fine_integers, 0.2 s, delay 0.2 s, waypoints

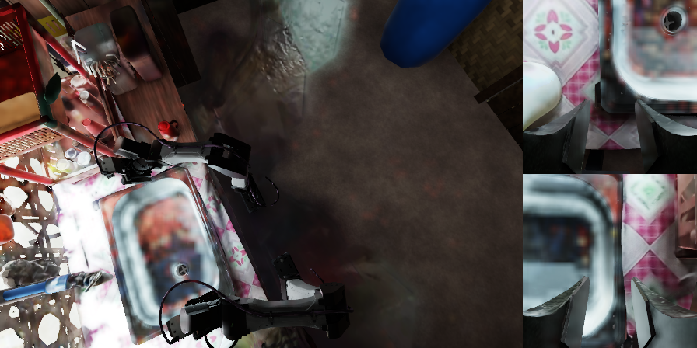R 368 -394 150, 79 -5 -61, -3 -100 5, 44. L 287 136 172, 60 3 -80, -3 -100 -5, 47. Camera 35 6 1054, -11 -22 -97, -90 43 0
36788,-39411,15007,27667,-47,13609,4417,28698,13582,17166,-29401,646,-9795,4726

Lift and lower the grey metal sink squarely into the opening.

36893,-39592,15001,27649,-79,13543,4346,28621,13595,16904,-29518,572,-9803,4750
